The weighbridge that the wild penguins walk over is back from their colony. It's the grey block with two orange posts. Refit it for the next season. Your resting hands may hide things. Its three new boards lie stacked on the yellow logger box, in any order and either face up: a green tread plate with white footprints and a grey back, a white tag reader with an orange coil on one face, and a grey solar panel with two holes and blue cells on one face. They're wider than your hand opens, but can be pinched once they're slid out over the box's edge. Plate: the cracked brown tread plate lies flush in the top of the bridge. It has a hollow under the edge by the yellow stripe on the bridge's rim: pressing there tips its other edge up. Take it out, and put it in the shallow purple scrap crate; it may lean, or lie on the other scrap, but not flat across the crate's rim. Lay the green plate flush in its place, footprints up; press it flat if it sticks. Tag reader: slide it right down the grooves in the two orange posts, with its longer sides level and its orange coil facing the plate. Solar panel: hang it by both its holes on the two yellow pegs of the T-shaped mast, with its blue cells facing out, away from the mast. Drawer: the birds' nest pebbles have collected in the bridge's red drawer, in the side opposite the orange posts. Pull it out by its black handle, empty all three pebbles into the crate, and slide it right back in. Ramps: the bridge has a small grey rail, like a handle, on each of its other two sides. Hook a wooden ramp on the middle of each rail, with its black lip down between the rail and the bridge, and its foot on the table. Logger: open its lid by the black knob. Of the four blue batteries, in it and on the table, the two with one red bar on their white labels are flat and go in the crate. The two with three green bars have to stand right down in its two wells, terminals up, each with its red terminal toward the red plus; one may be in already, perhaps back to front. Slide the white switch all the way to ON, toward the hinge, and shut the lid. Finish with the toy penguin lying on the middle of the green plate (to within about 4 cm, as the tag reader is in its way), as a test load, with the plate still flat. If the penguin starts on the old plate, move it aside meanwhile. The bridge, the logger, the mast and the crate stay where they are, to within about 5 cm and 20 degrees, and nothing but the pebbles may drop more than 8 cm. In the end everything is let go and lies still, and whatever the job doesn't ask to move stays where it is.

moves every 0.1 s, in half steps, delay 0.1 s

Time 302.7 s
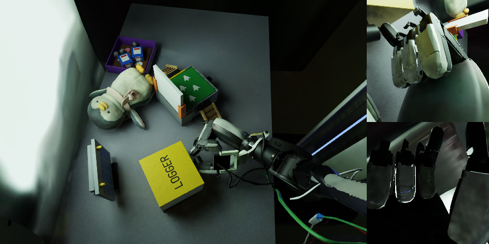C563 R518613464477595519585529455035 L510655297455586477455500589034

L498498500500500500505
L523490513500500500505
L548480523
L544486529511492489500
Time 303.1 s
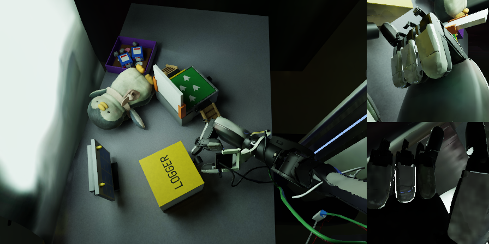C563 R518613464477595519585529455035 L512654298454586476454501589034

L529494522521484481500
L509494513523480481500
L501496512525480480500
L497498514525480480500
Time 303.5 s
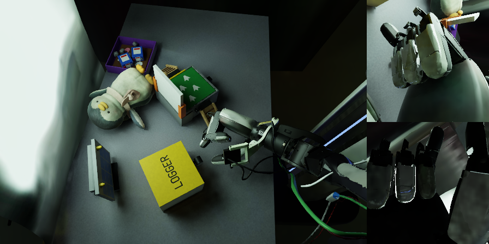C563 R518613464477595519585529455035 L517652303467593484445495583035

L495498512525480480500
L493496514527480480500
L491494513525480482500
L489492513525480482500
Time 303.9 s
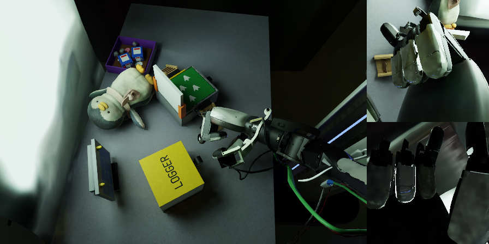C563 R518613464477595519585529455035 L517652306483599499433489573035

L487494513525478482500
L483492511525478484500
L483492513527478484500
L481492513525478484505
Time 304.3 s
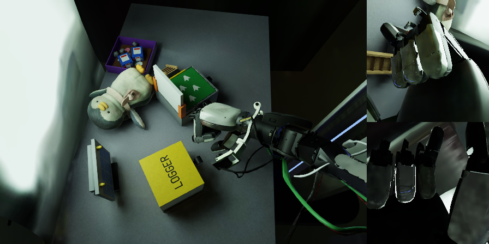C563 R518613464477595519585529455035 L515651310494598517421485560035

L479492513525478484505
L477492515527476484500
L477492515527476486500
L475492518527476486500
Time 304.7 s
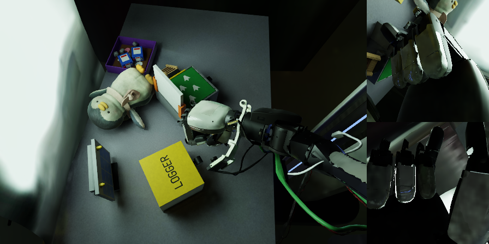C563 R518613464477595519585529455035 L511649312501594535411485543035

L473492518525476486500
L465492516525474486500
L461492516523472487500
L455496515519468487500
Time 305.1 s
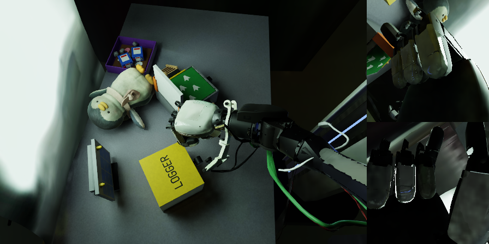C563 R518613464477595519585529455035 L505647315501586551404487524035

L451498515519466489500
L447500513517466487505
L445502511511466487505
L441504514509464485505
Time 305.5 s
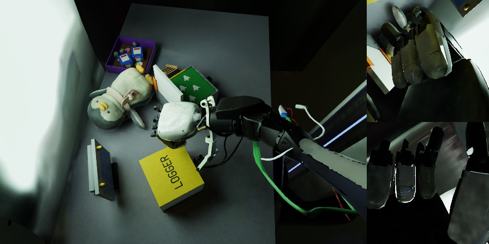C563 R518613464477595519585529455035 L496647316495580560400494500036

L443508516509464485500
L445510521509464483500
L449512521507464484500
L452512529507464484500
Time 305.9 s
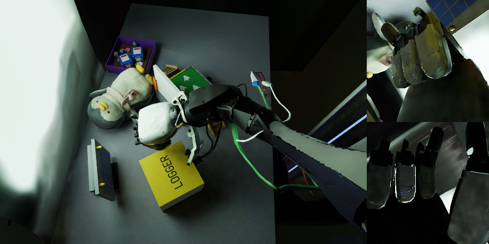C563 R518613464477595519585529455035 L484648317488578562403505475036

L456516533505466482500
L456518539507464484500
L458518541509464485500
L476512532505480492500
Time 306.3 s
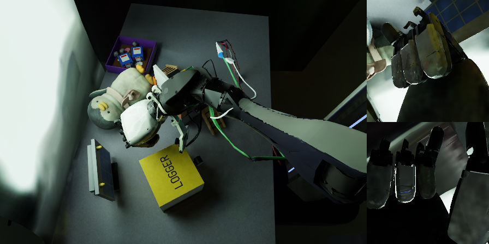C563 R518613464477595519585529455035 L475650321480577561414516452036

L480512529508484496500
L477516523508482496500
L475516520506482496500
L481512521506486498500
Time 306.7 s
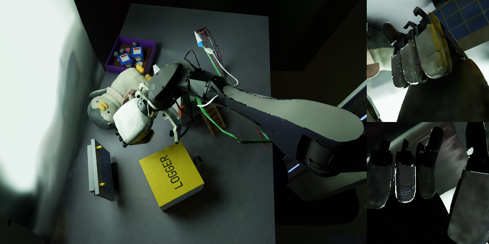C563 R518613464477595519585529455035 L470653324475575561422522442036

L487508521506490500500
L489508517506492502500
L489508513504492502500
L491510511504494500500
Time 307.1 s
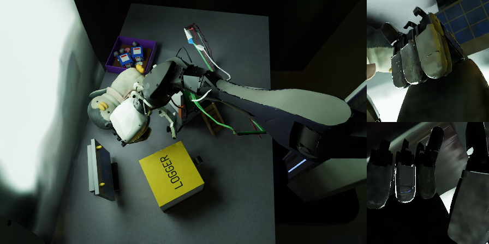C563 R518613464477595519585529455035 L467654327471573562426524437036

L491510513504494500500
L493510512504494500500
L497508510
L500506508
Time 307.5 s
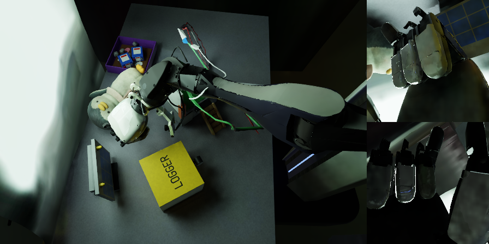C563 R518613464477595519585529455035 L465655328467571562429525434036

L502504504
hold
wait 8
L497516508
L495534514
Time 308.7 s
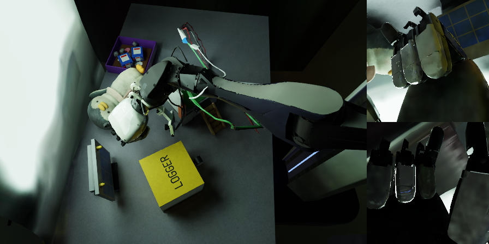C563 R518613464477595519585529455035 L464656329467571562429525434036

L497540520
L499536524
L497528522
L497524518
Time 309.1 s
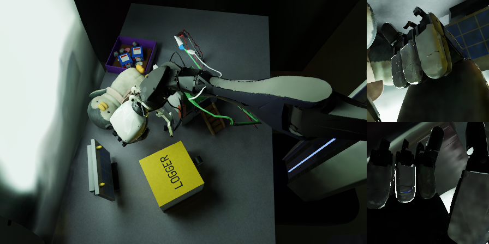C563 R518613464477595519585529455035 L464663331467571562430525434036

L499518512
L500510508
L500502504500500500462
L500502502500500500462
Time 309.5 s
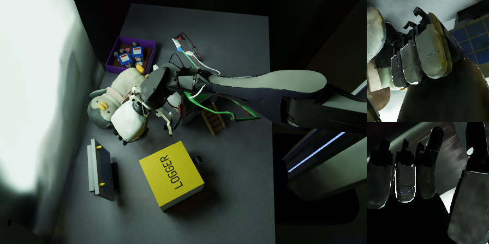C563 R518613464477595519585529455035 L463666333467571562430525434031

L500502500500500500478
L500500500500500500485
L502500500500500500485
L502500498500500500485
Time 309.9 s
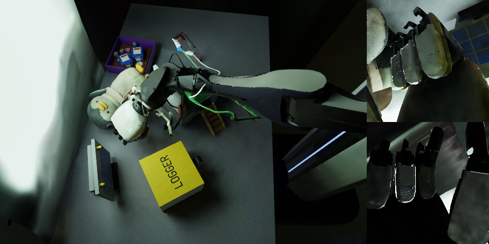C563 R518613464477595519585529455035 L463666334467571562430525434019

L498482498
L496462496
L492444495
L485432491
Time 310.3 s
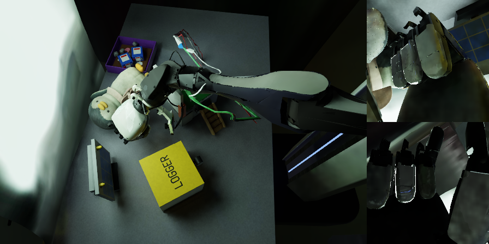C563 R518613464477595519585529455035 L464663333468572562430526434019

L481432491
L483436491
L488460493
L492478497
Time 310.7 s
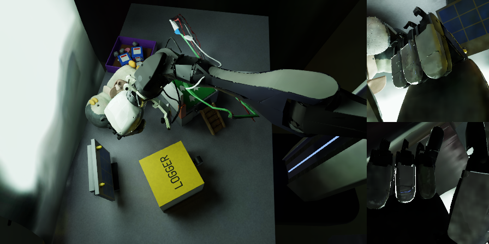C563 R518613464477595519585529455035 L462653332468572562429525434017

L496490498
L496492500
L496492500
L496492500
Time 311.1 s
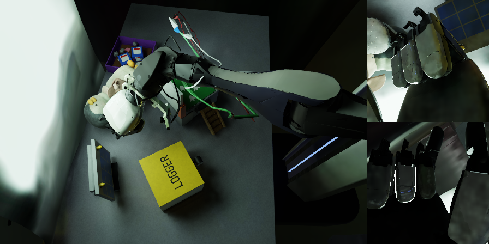C563 R518613464477595519585529455035 L462652332468572562430525434017

L496492500
L496494500
L496496500
hold
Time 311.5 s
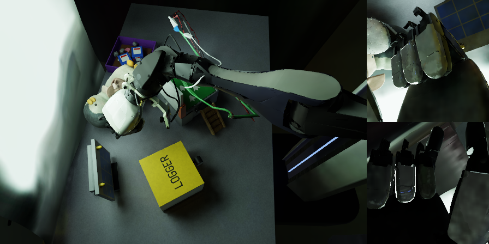C563 R518613464477595519585529455035 L462651332467571562430526434017

hold
L493476522506508500490
L485452543510516499490
L484428569512528503490
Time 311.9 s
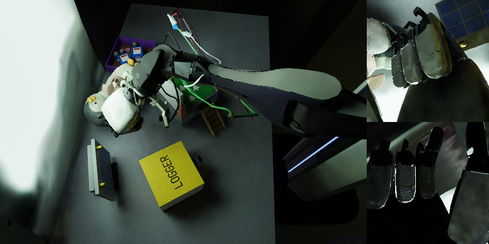C563 R518613464477595519585529455035 L461649333470571564428527437017

L491418585512534503490
L508426602506536504490
L519434613502534506490
L528456602500528508490
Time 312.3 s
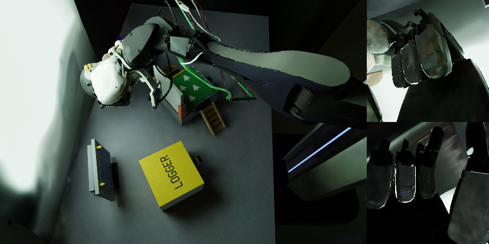C563 R518613464477595519585529455035 L460634347483568571415527454016

L534470592500522508490
L535480580497520508490
L523488551496512506490
L527492550498510506490
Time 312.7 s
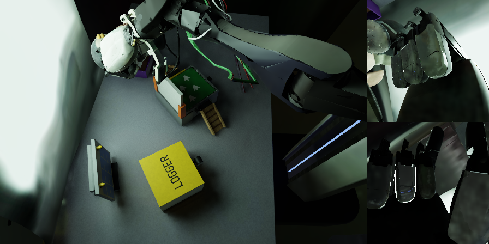C563 R518613464477595519585529455035 L465628363490568573408522467016

L538494558498510506490
L546496565496514506490
L537500552498512504490
L543506547498510504490
